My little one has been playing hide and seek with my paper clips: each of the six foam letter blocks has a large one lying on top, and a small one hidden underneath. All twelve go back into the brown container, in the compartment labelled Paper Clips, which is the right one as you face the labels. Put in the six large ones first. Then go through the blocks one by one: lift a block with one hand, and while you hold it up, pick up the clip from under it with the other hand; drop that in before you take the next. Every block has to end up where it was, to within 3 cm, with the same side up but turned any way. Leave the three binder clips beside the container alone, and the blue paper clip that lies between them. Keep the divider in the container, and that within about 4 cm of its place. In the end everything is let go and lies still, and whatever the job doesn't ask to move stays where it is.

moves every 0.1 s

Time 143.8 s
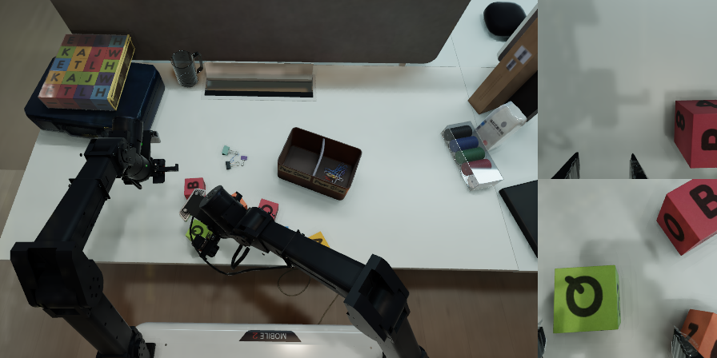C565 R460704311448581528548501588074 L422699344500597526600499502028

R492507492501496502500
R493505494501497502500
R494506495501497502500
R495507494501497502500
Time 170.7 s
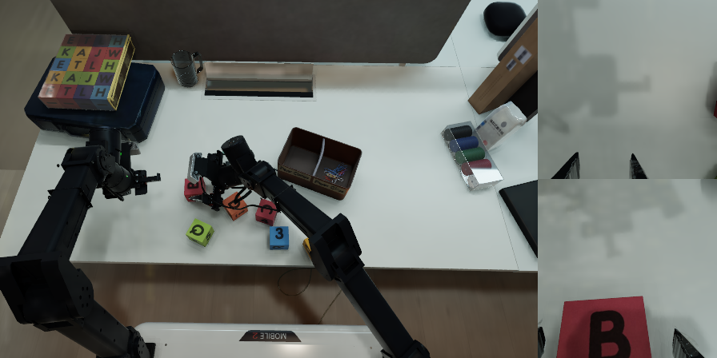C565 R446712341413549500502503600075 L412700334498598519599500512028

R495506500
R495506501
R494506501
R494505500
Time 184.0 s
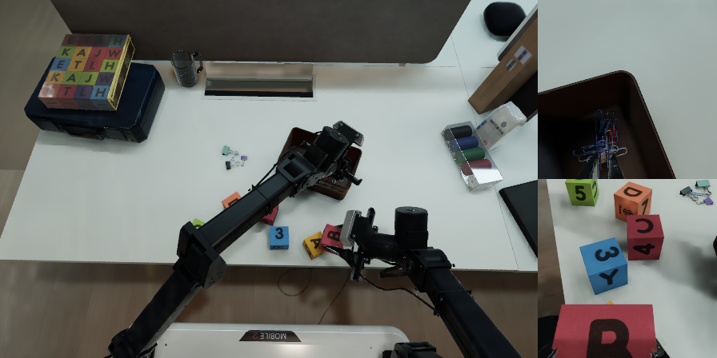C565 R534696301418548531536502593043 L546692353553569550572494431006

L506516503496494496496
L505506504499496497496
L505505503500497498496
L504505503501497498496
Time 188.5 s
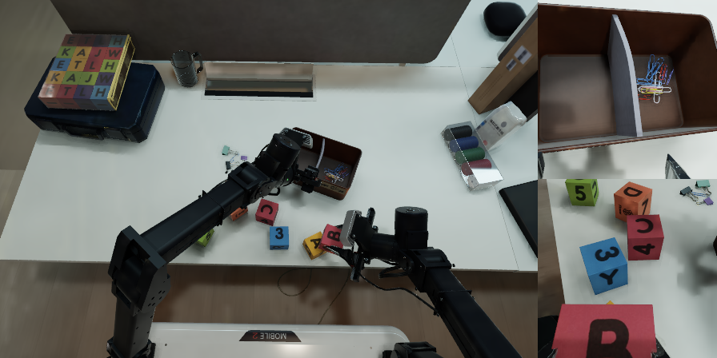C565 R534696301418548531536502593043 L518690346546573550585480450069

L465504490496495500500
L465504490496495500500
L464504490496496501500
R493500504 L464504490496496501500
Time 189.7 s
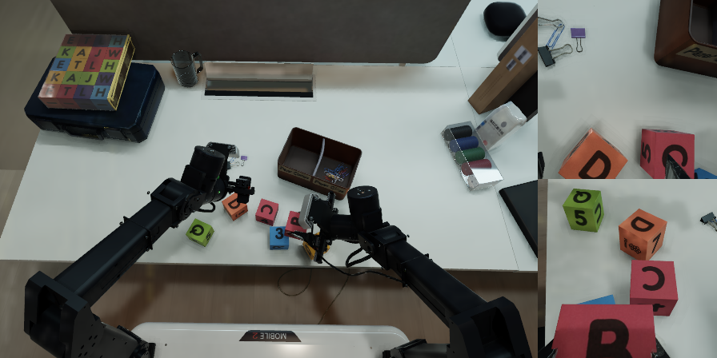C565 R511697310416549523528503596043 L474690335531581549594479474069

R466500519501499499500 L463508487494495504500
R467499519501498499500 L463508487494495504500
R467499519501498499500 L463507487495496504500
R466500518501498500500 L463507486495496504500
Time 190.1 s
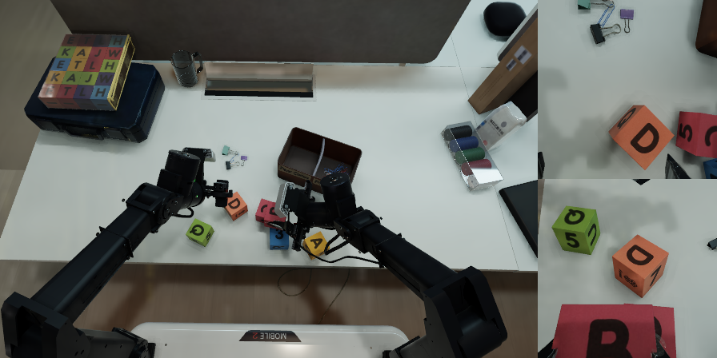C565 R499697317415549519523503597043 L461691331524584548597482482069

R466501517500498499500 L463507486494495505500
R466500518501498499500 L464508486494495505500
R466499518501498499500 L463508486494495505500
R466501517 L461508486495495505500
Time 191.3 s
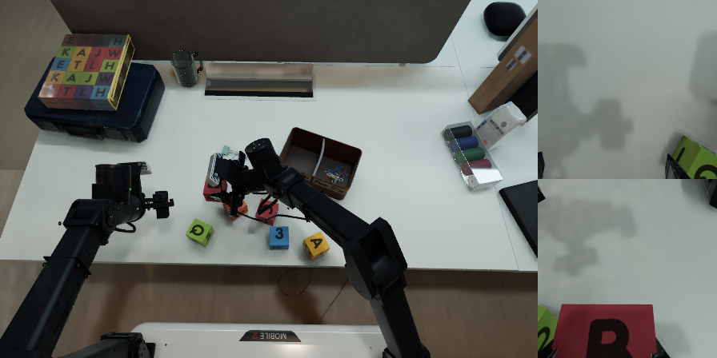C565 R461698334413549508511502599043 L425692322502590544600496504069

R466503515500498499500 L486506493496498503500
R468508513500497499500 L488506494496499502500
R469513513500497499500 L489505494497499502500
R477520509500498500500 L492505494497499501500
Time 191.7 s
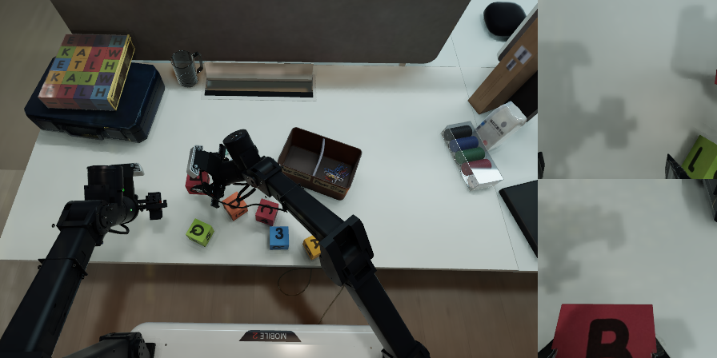C565 R448702340413549505507503600043 L420692321498590543600498507069

R484523505499498500500 L494505494497499501500
R488519503500498500500 L494506495497500501500
R493508502 L496506495497500501500
R496506500 L498506496497500500500
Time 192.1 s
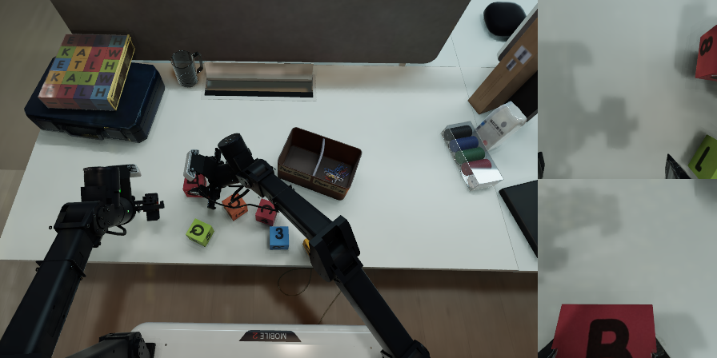C565 R445709342413550502505504600043 L418692320497590543600499508069

R497506500 L499505497497500500500
R496508500501499501500 L500505497497500500500
R497509500 L500505497497500500500
R497507500 L499505497497500500500
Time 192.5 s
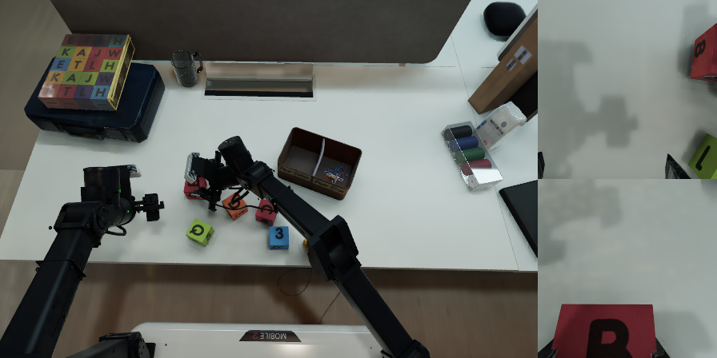C565 R444713341413550501505505600043 L418692320497590543600499508069

R497504501502499502500 L499504498
R497505500502499502500 L500502499
R498507500
R498504501
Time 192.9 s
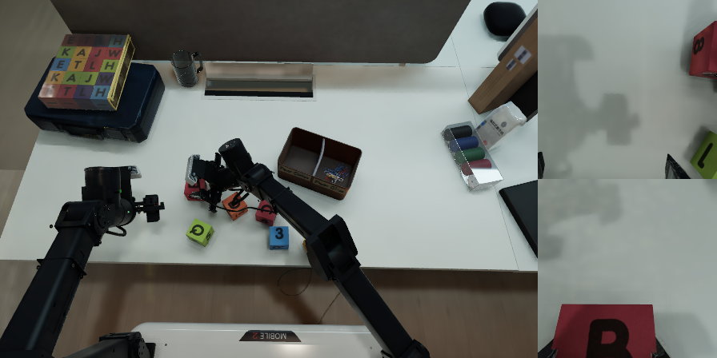C565 R444715341413549501504504600043 L418693319497591541600499508069

R498500501
R498499501
R498499501
R499499501
R499499501
R499499501
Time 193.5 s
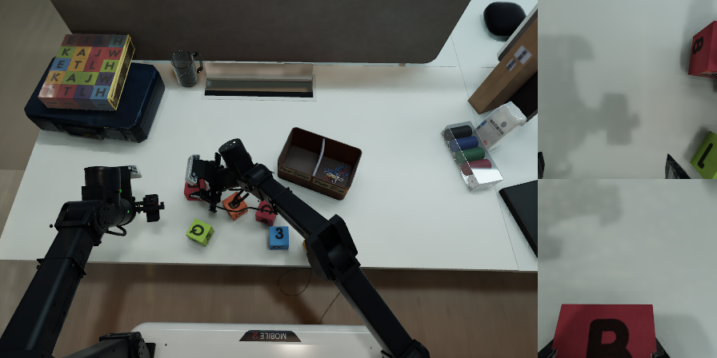C565 R444715341413549501504504600043 L418693319497591541600499508069

hold
hold
hold
R499499500500500500532
R500499500500500500532
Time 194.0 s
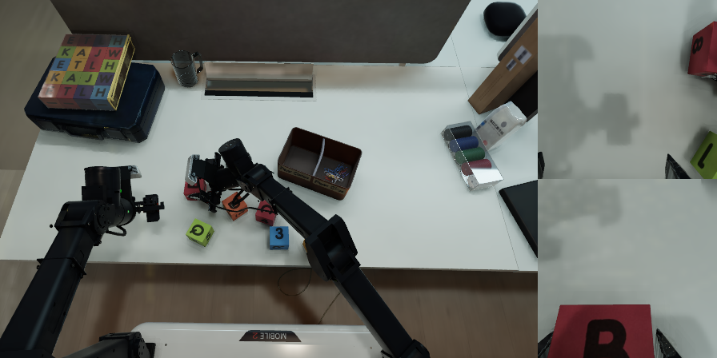C565 R444715342412548501503503600062 L418693319497591541600499508069

R500491500500500500521
R500483500
R505473496
R510466492
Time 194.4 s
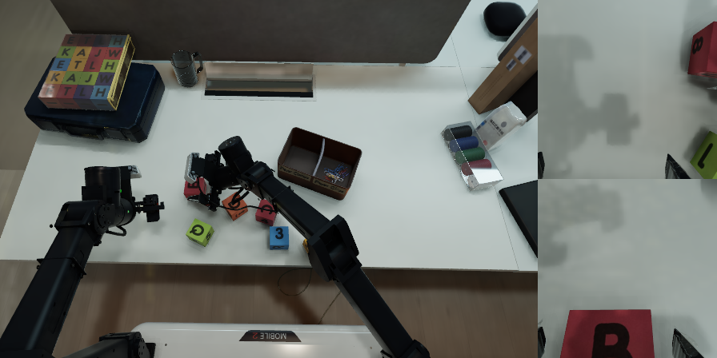C565 R444712341413549501503504600074 L418693319497591541600499508069

R516466486
R521470483
R525478481501500501495
R527482481501500501495
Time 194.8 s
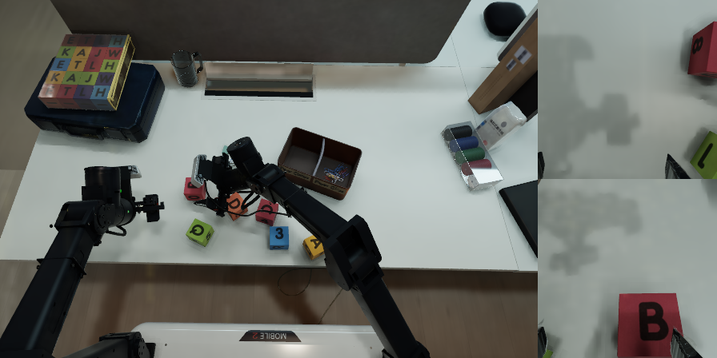C565 R453702333413550501504505600072 L418693319497591541600499508069

R528483481
R528483480
R528484479
R527485479
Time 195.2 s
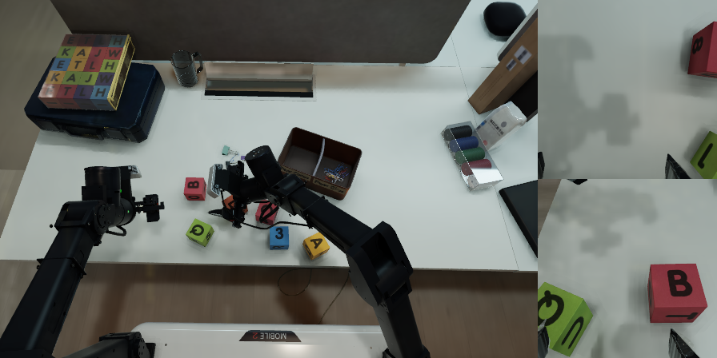C565 R463698325413550501504504600070 L418693319497591541600499508069

R527486479
R527487479
R526488480
R522489483
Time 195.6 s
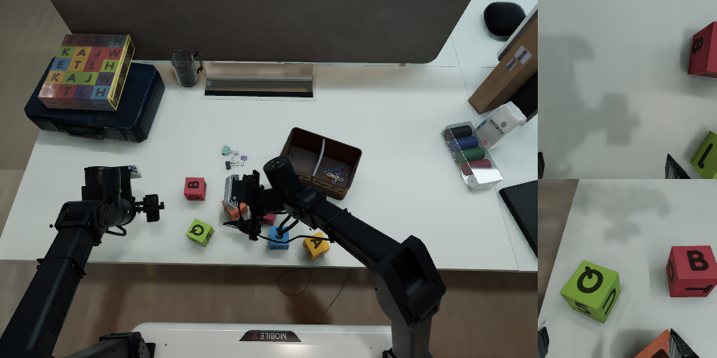C565 R473694317413549501504504600070 L418693319497591541600499508069

R518490486
R510493492
R508494493
R509495492
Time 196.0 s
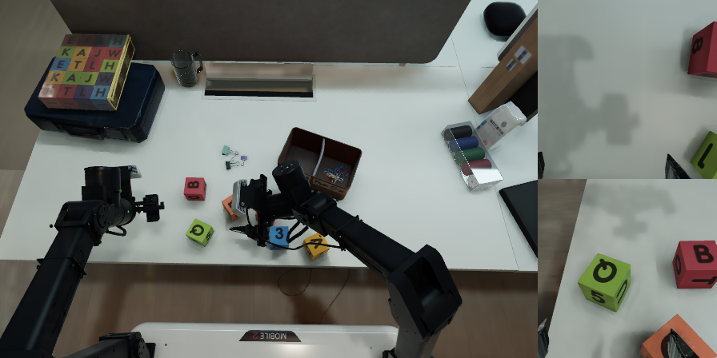C565 R477693313413549502504503600070 L418693319497591541600499508069

R510495492
R508495494
R507496495
R507495495
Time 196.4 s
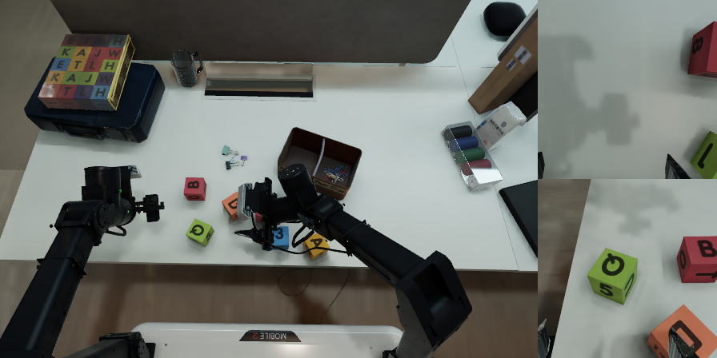C565 R480692311413549502504503600070 L418693319497591541600499508069

R507495495
R507496494
R505497496
R503497498
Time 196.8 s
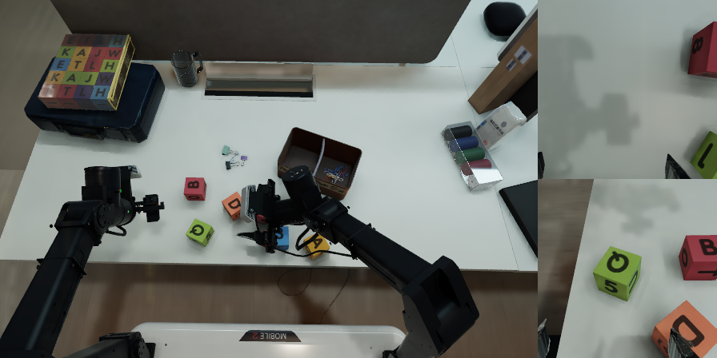C565 R481691310413549502504503600070 L418693319497591541600499508069

R502498499
R501498499
R501498499
R501499499
hold
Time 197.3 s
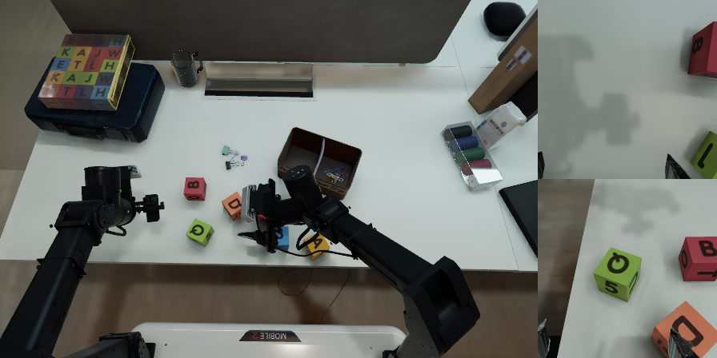C565 R482691310412548502503503600070 L418693319497591541600499508069

hold
hold
hold
hold
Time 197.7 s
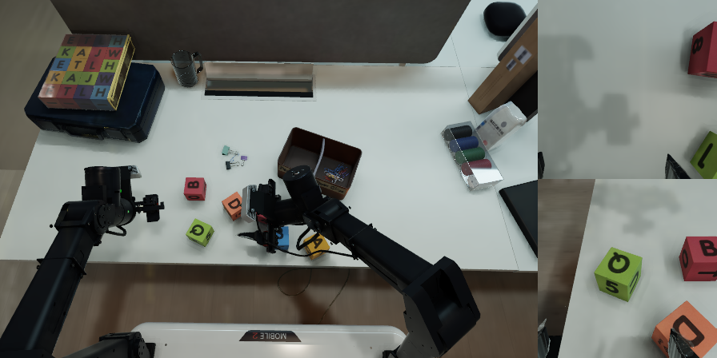C565 R482691310412548501503503600070 L418693319497591541600499508069

hold
hold
hold
hold
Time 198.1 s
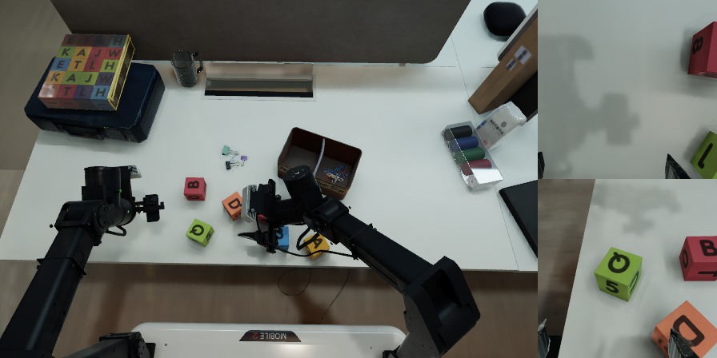C565 R482691310412548501503503600070 L418693319497591541600499508069

hold
hold
hold
hold
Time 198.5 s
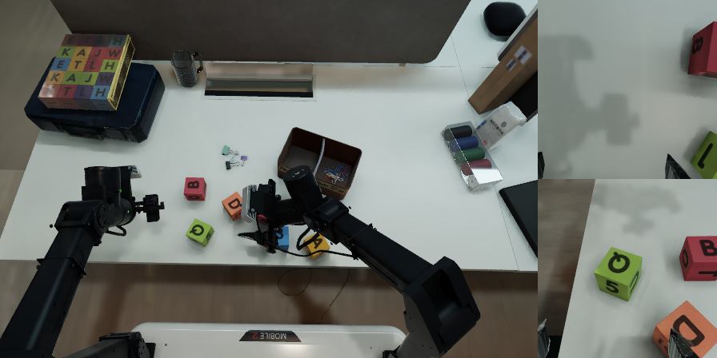C565 R482691310412548501503503600070 L418693319497591541600499508069

done
